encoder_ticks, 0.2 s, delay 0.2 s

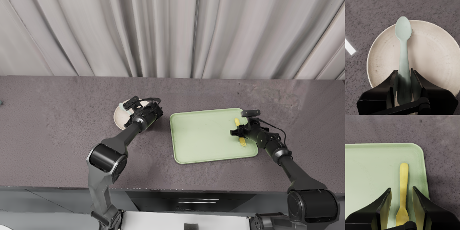R joints 7 81 -48 12 18 -13, 380 -247 58, 67 11 -73, 15 -99 -1, 33. L joints -24 105 -82 38 67 -85, 405 242 59, 36 47 -81, 72 -69 -8, 21. Camera -125 47 878, 56 3 -83, 5 -100 0
2122,2968,1499,2179,2251,1904,33,1771,3242,1119,2482,2805,1086,21

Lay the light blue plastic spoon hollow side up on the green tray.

2122,2966,1498,2179,2252,1905,34,1770,3234,1122,2483,2799,1093,16
